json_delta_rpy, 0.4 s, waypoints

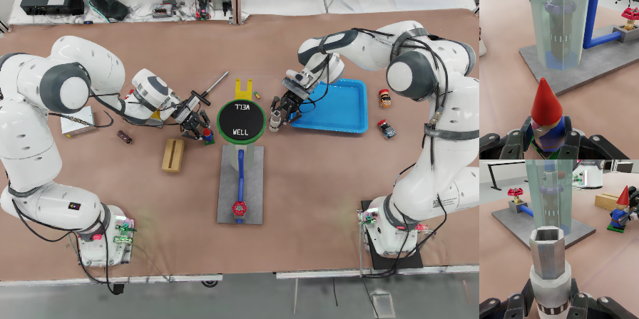R 385 -133 50, -63 62 -47, 70 71 1, 40. L 339 144 33, -46 -68 -57, -83 56 1, 35. Camera -194 11 1120, 37 1 -93, -3 -100 -2

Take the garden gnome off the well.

{"right": {"rotation": {"roll": 0.0, "pitch": -0.1, "yaw": 0.0}, "grip": 0.00}, "left": {"position": {"x": 2.9, "y": -4.0, "z": -1.1}, "rotation": {"roll": -0.4, "pitch": -0.4, "yaw": -0.4}, "grip": 0.00}}
